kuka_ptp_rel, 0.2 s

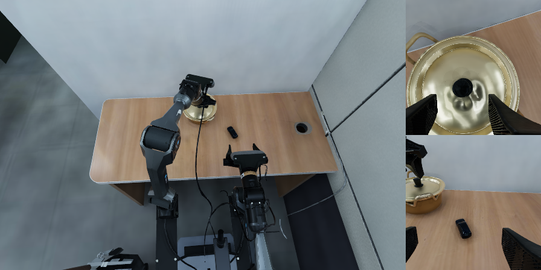R joints -2 6 -1 -2 21 2, 180 -154 147, 95 0 -32, 0 -100 2, 91. L joints -21 105 -80 2 46 -3, 422 8 127, 39 -13 -91, -32 -95 0, 56. Camera -171 11 931, 47 -1 -88, -4 -100 -1

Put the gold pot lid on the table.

L: PTP_REL {A1 -0.05, A2 2.26, A3 0.18, A4 0.12, A5 -2.38, A6 -0.28}
L: GRIP(55.1)
